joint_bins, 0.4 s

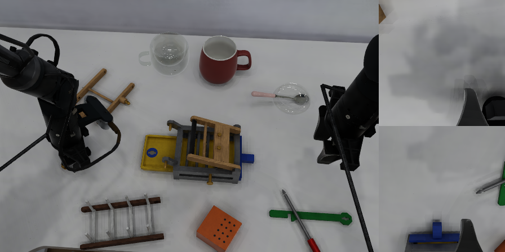R joints 8 112 -58 9 40 95, 318 -233 155, 0 11 -99, -100 3 0, 40. L joints -11 139 -73 10 35 26, 343 248 17, -11 10 -99, -74 -68 1, 41. Camera 8 -16 694, 54 3 -84, 5 -100 0

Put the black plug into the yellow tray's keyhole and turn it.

128 128 128 128 128 128 103 128 128 128 128 129 128 0
